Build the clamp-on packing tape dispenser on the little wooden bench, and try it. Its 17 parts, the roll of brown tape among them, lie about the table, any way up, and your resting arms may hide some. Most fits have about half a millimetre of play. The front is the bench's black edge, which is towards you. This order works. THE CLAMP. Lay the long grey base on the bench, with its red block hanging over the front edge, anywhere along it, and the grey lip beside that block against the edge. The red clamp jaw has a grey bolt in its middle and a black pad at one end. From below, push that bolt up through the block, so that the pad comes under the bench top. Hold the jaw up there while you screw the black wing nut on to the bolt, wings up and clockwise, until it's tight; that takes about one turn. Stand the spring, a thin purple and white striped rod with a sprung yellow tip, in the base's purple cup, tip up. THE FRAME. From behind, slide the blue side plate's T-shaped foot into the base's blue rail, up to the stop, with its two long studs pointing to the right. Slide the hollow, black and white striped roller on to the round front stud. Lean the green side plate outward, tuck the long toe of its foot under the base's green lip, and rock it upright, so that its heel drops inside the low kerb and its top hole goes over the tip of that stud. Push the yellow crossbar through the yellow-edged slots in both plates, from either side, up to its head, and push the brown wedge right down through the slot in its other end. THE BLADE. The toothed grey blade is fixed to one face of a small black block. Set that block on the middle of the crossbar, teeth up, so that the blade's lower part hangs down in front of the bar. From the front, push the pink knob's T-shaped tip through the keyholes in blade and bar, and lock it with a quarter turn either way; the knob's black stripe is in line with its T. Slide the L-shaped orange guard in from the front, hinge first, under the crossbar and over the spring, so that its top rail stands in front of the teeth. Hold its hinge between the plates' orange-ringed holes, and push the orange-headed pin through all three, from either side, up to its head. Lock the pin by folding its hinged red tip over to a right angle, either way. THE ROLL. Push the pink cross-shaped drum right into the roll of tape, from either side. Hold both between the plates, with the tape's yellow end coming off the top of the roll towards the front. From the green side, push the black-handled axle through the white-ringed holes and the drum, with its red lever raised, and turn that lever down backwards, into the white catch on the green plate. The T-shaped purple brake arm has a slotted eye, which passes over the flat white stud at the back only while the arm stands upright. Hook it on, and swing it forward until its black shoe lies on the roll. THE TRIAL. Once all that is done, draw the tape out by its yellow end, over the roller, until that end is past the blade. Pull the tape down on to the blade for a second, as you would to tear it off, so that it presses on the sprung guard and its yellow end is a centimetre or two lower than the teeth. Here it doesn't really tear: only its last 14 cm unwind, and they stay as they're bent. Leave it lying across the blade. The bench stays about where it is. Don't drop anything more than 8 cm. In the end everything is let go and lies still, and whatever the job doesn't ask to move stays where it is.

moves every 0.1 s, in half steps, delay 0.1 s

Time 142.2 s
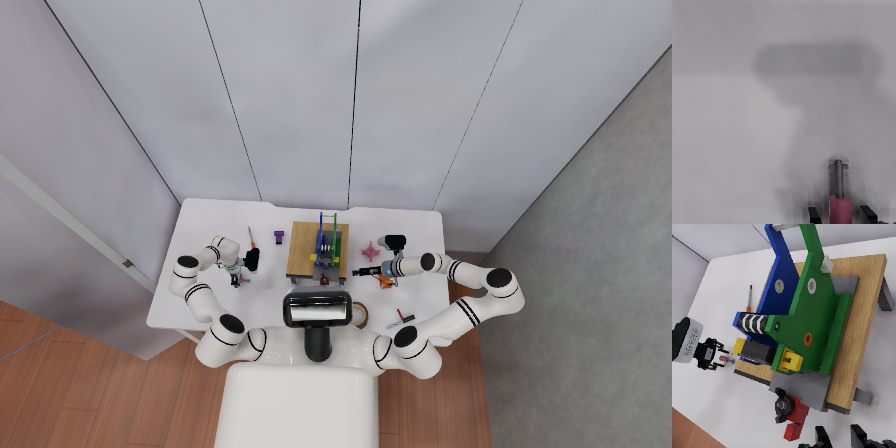C561 R523806373438576521578556529022e604710327 L403864388492600501497501400035e397746350

L497500500500498500464
L500500500500500500478
L500500500500500500485
L500500500500500500485
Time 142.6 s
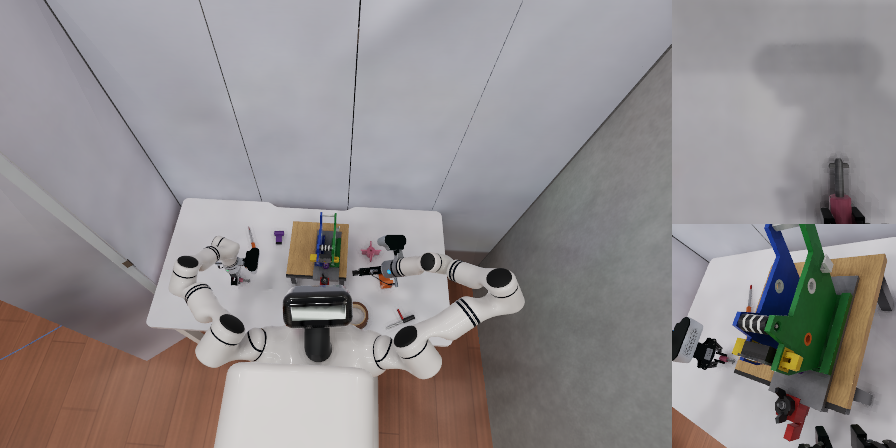C561 R523806373438576521578556529022e604710327 L403865388492600501497501400015e396745350

L500500500500500500485
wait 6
L500478500
L500456500
L509426502500490500490
L522408502501482498490
L555404499504464495490
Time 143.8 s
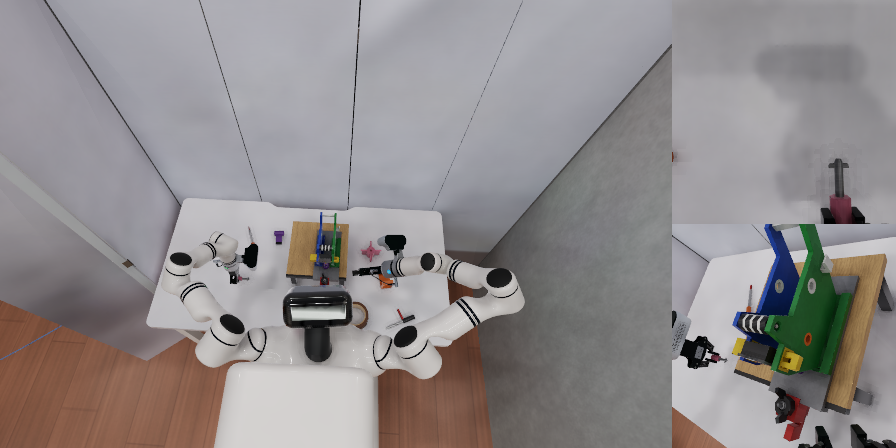C561 R523806373438576521578556529022e604710327 L406852387493600500505500400015e394737350

L580410489502444494490
L604420482501446493490
L609430479501448496490
L616438474501450496490
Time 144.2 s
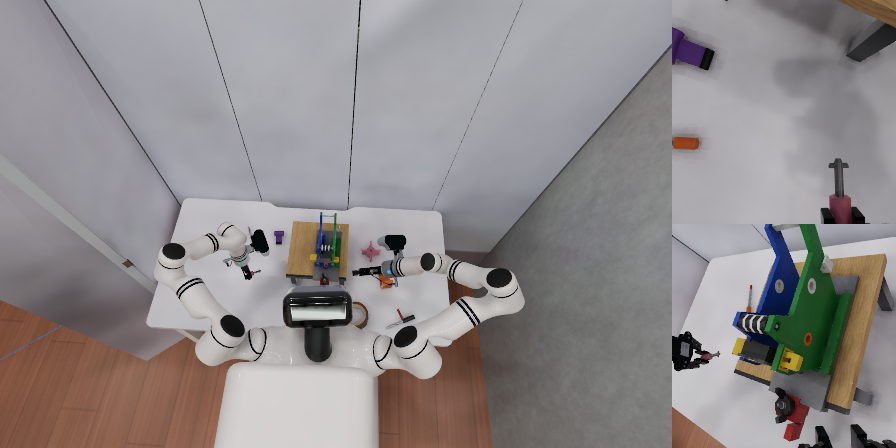C561 R523806373438576521578556529022e604710327 L428834382498600499553500415015e398724352

L618442471501452496490
L620446465501454496490e557454529
L621450461500456497490e568456531
L626450462501460498490
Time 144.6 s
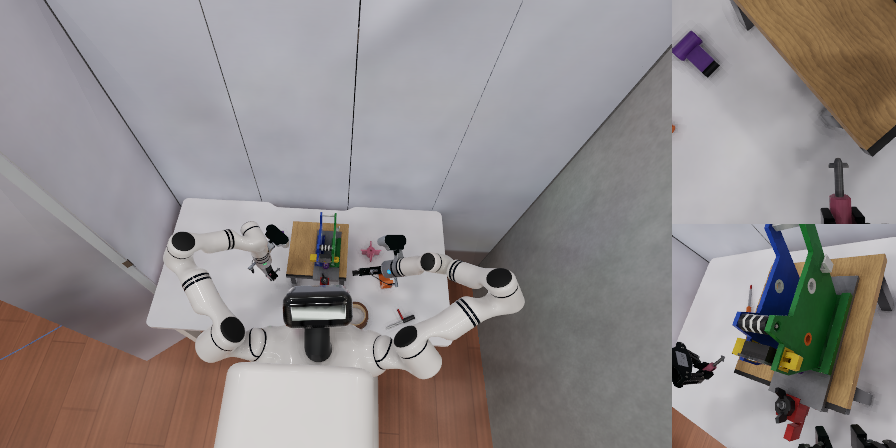C561 R523806373438576521578556529022e604710327 L449825375501600499580499440015e407717357

L626454459501462498490
L625458453500464500490
L625458453499462502490
L616462464502466501490
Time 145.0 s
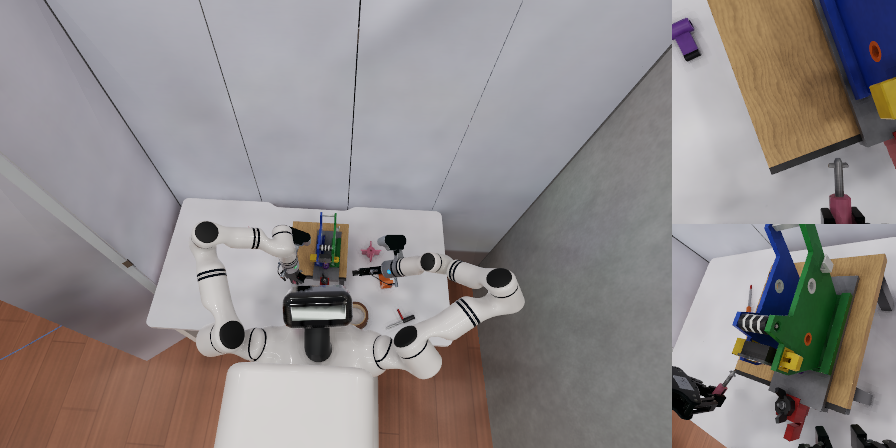C561 R523806373438576521578556529022e604710327 L477815366501600499596499474015e427711362

L607466475503468503490
L582476498502472504490
L566482521502478501490
L533492533502488501490
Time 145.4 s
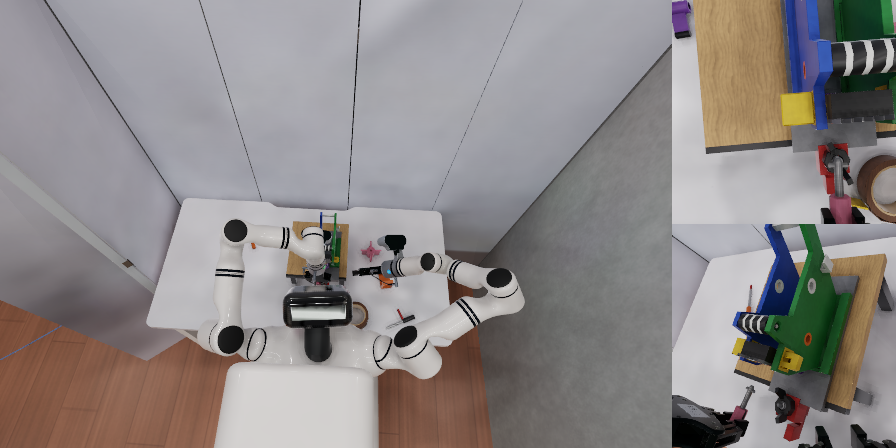C561 R523806373438576521578556529022e604710327 L492810367500600501600500493015e440709362

L513498532e520502498
L501502517e511498499
L505500504
L504500498
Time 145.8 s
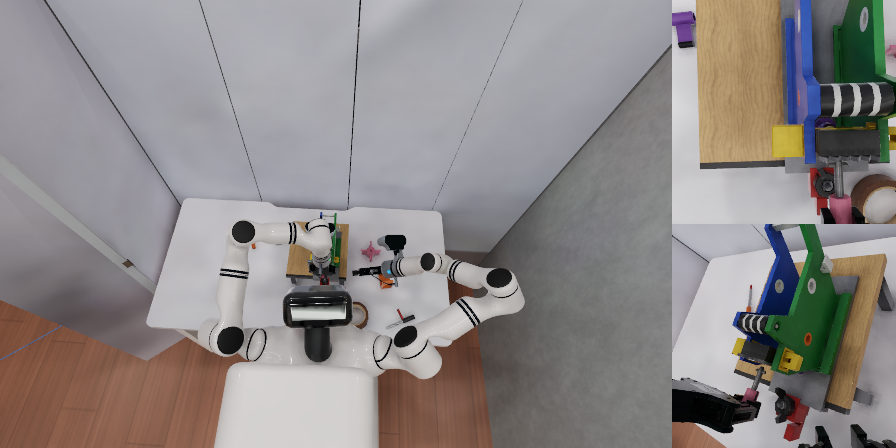C561 R523806373438576521578556529022e604710327 L493810371500600501600500493015e444709362

hold
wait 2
L502500504504500501490
L502502507509500502490
L500502506506502500490
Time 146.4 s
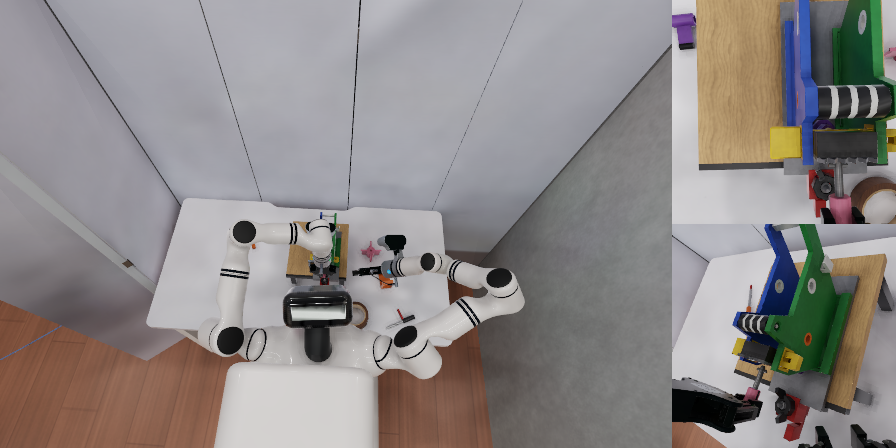C561 R523806373438576521578556529022e604710327 L493810372499600504600501494015e444709362

hold
L499500504
L499500504
L499500507
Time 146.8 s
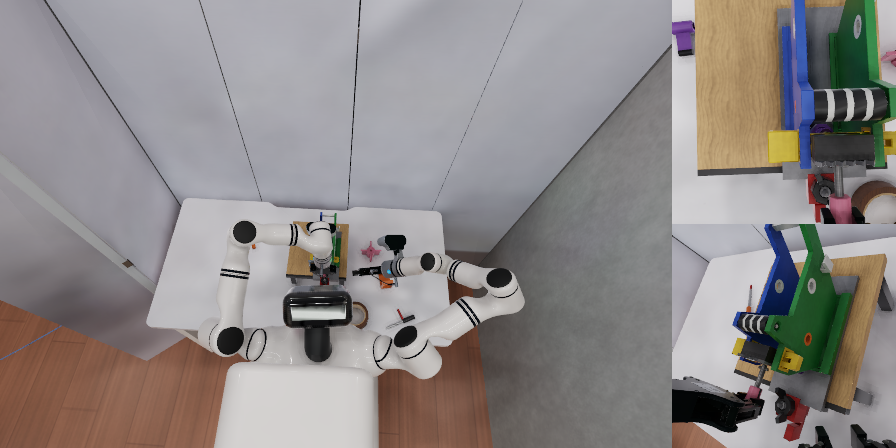C561 R523806373438576521578556529022e604710327 L494810373500600504600501493015e445709362

L499500507
L498500509
L500500500
hold
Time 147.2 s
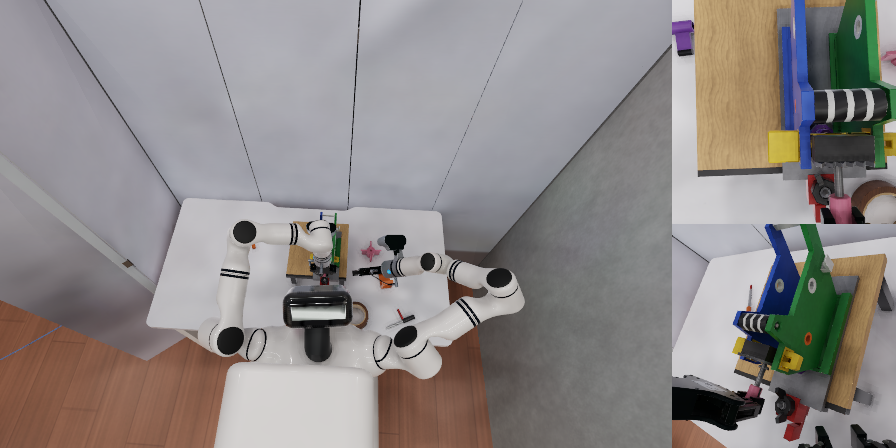C561 R523806373438576521578556529022e604710327 L494810373500600504600501494015e445709362

hold
hold
hold
L498500499
L500500497
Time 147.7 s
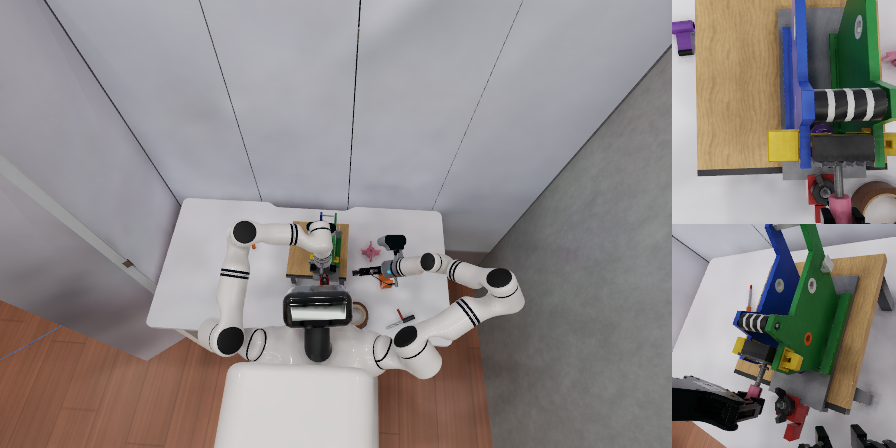C561 R523806373438576521578556529022e604710327 L494810373500600504600501493015e445709362

hold
hold
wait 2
L497500500502502501490
L496500502503504503490
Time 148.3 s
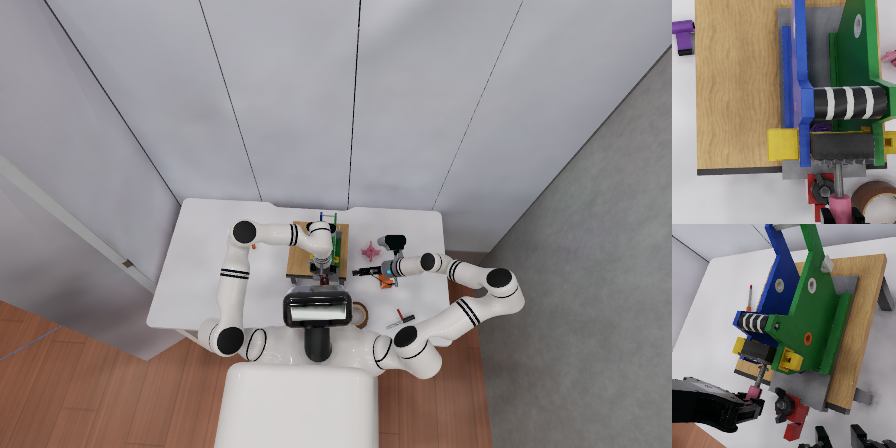C561 R523806373438576521578556529022e604710327 L493810372499600505600501493015e445708362

L499500504
L499500504
L499500504
L499500507
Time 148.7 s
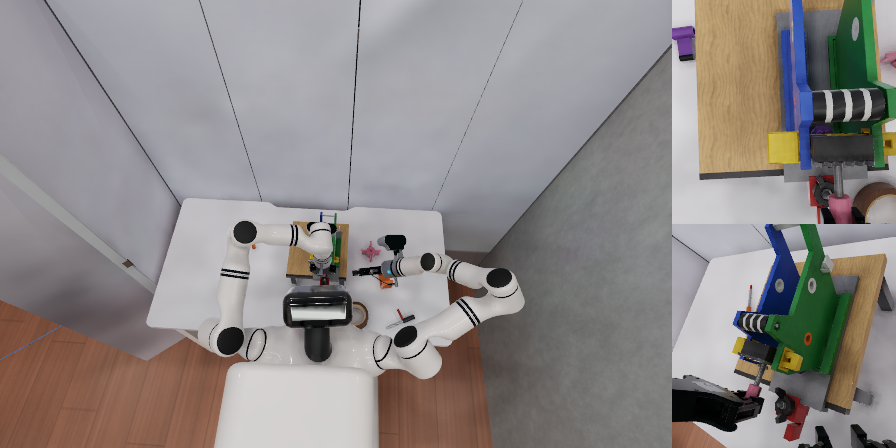C561 R523806373438576521578556529022e604710327 L493810373499600506600502491016e445708361

L499500507
L499502504
hold
hold
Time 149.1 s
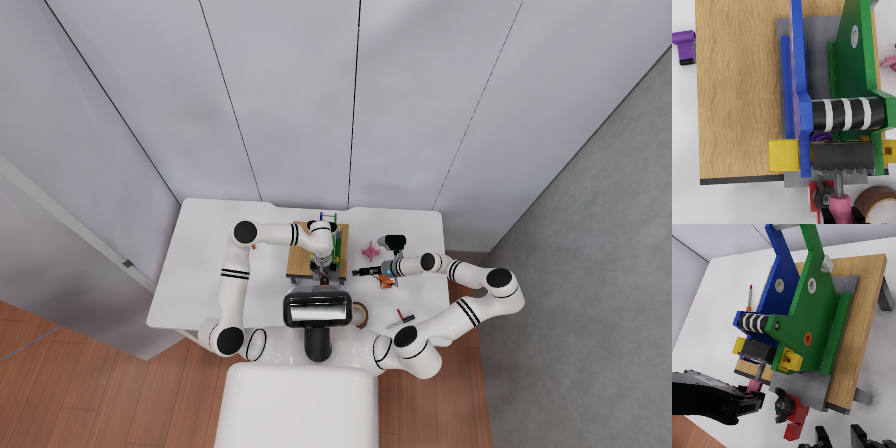C561 R523806373438576521578556529022e604710327 L494810374499600506600502491016e445708361

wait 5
L500500500500498500490
L499500507
L500500513
L500502516
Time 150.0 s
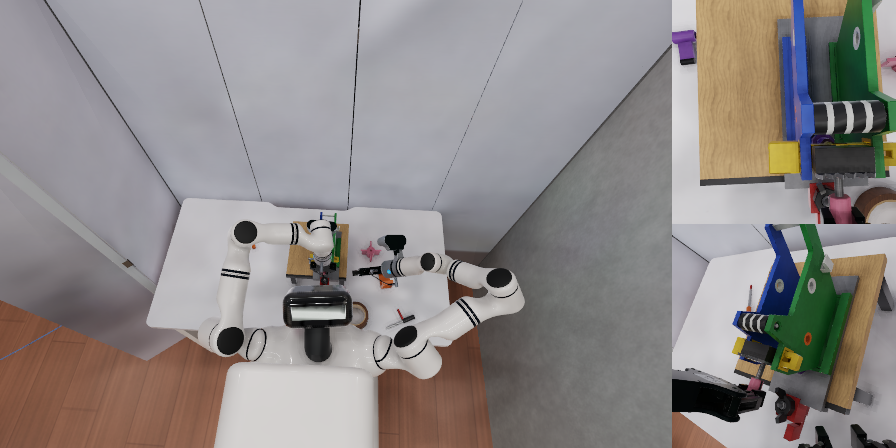C561 R523806373438576521578556529022e604710327 L493810376499600506600502492016e445709362

L501502511
L501500511
L501500514
L501502514
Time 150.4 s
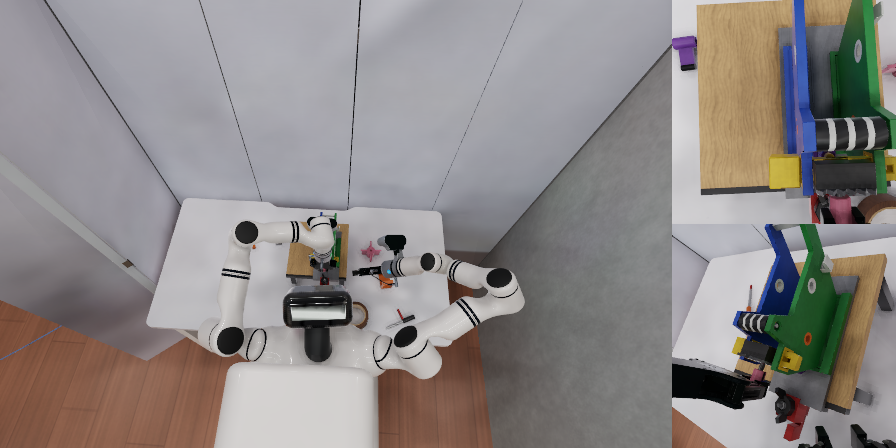C561 R523806373438576521578556529022e604710327 L494810379499600506600502492016e446710362

L501502511
L500500506
hold
hold
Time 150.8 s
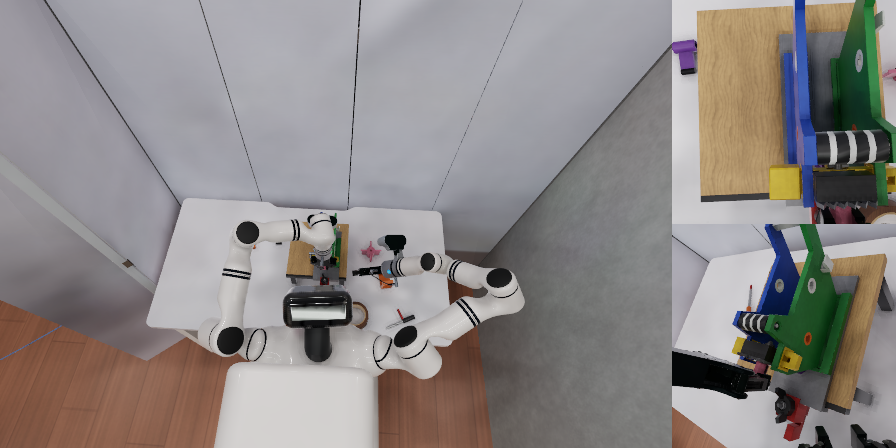C561 R523806373438576521578556529022e604710327 L494810380499600506600502492016e445710362

hold
L502500501500500494505
L502500501499500489500
L502500501499500483500
L502500501500500479500
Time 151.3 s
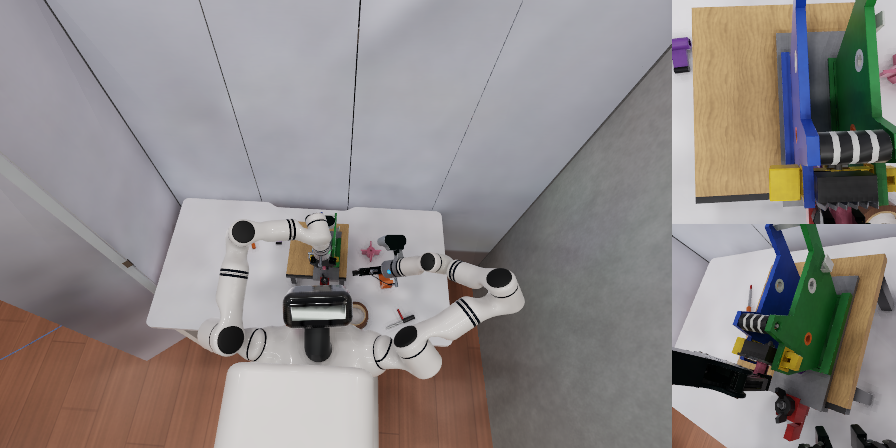C561 R523806373438576521578556529022e604710327 L494810380508600505599493492016e439711363

L499498502500498479500
L497498503500498479500
L499498502500500479500
L499498502498500477500
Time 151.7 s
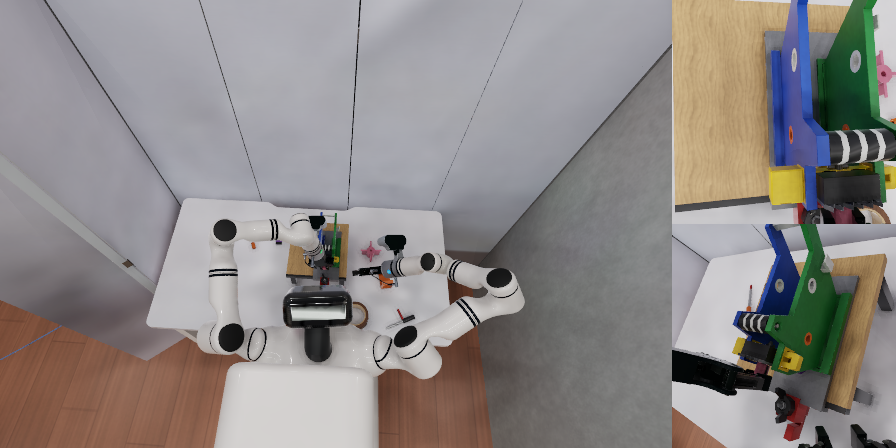C561 R523806373438576521578556529022e604710327 L494810380521598504598480492016e429712363

L497498503498498477500
L497498503498496480500
L499498502498498480500
L499498502498500480500
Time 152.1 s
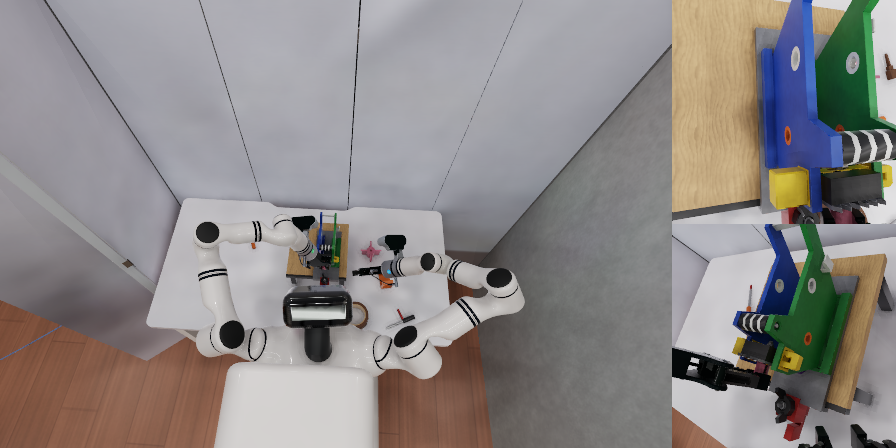C561 R523806373438576521578556529022e604710327 L495810380535594503593465492016e418715361

L497498500499498483500
L499498502499498483500
L499498502499498483500
L499500502499498483500
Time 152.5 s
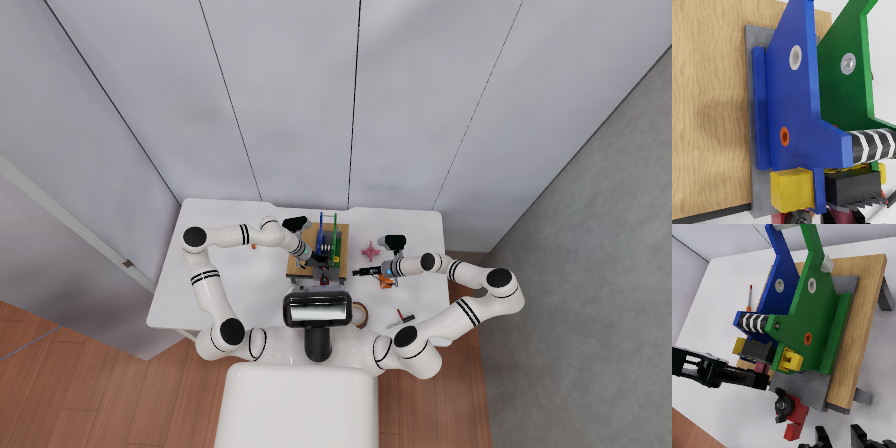C561 R523806373438576521578556529022e604710327 L495810380548588502588452492016e409720359

L499498502500498484500
L499498502497498485500
L499498502497498485500
L499500502497496485500
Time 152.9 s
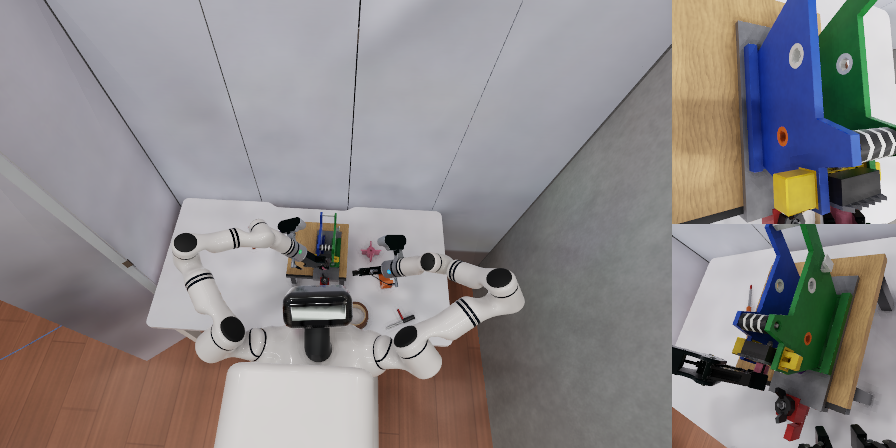C561 R523806373438576521578556529022e604710327 L495810380557582501582443493016e402725356

L500498500499498486500
L500498500499498486500
L502498501499498483500
L502500501497498485500
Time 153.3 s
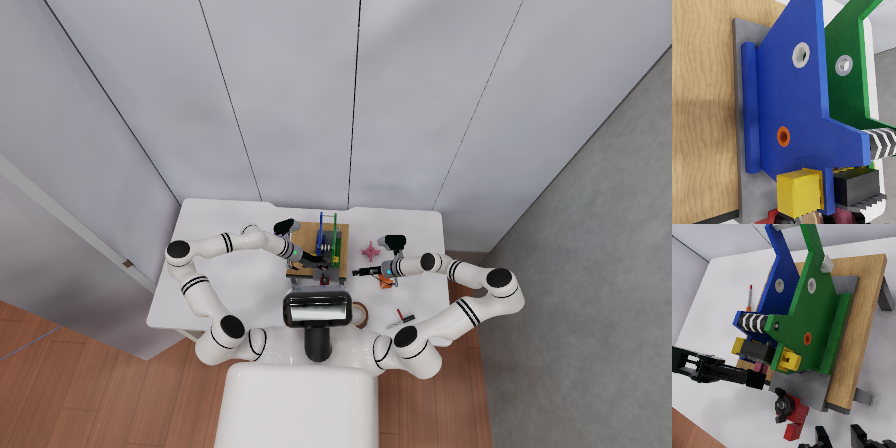C561 R523806373438576521578556529022e604710327 L495810380565576501575435493016e397731353

L502500501497498485500
L500498500497498485500
L500500500496496492500
hold
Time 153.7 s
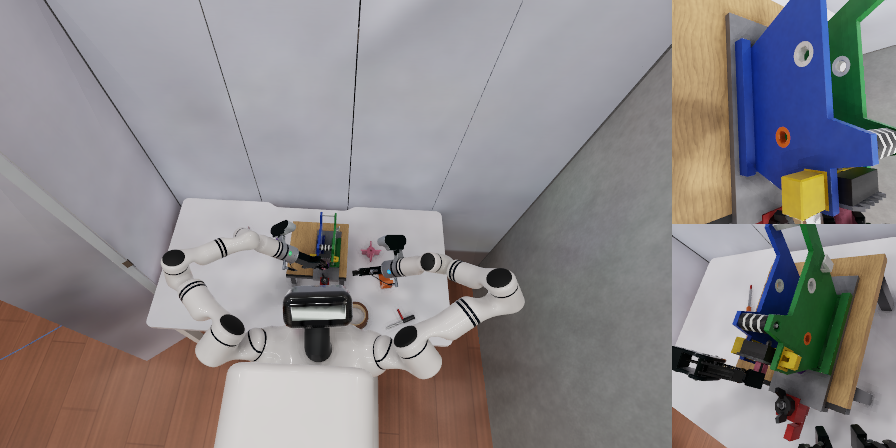C561 R523806373438576521578556529022e604710327 L495810380571570500570429495016e394736350

hold
hold
hold
L502498501501500498514
L500498500501500498514
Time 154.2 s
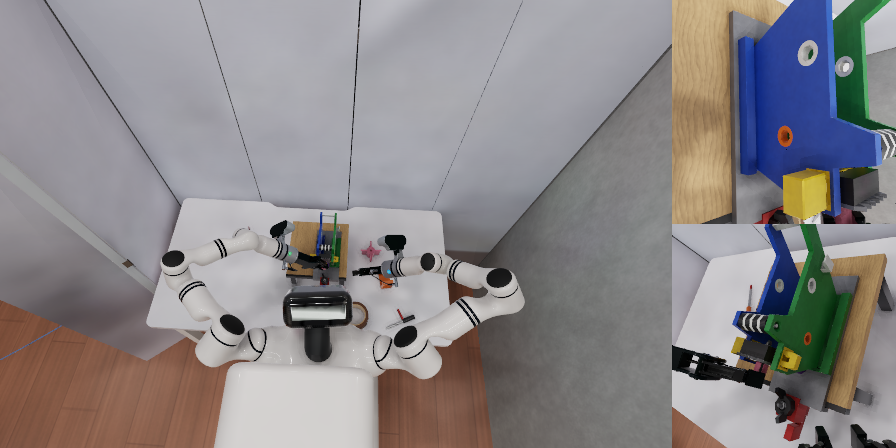C561 R523806373438576521578556529022e604710327 L495810380571570501570429495019e394736350

L501500498500500500510
hold
hold
hold
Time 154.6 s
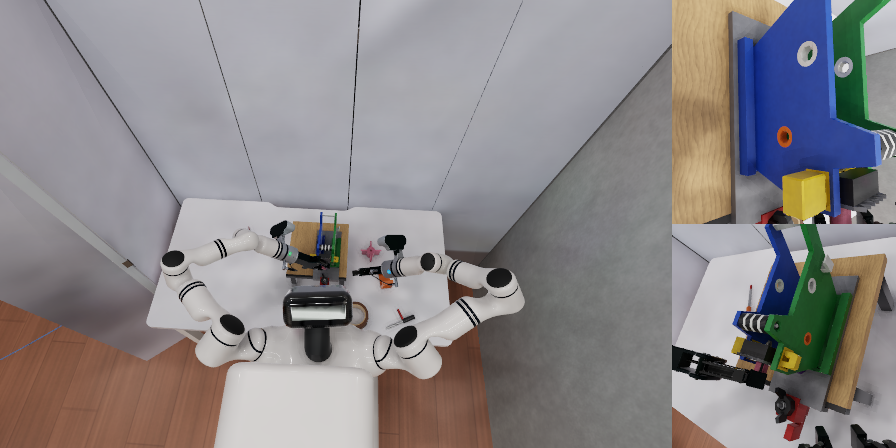C561 R523806373438576521578556529022e604710327 L495810380571570501570429495029e394736350

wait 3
L500500500500500503500
L500500500501500508500
L499498502503502513500
L500496503504502514500
L500498503503500515500
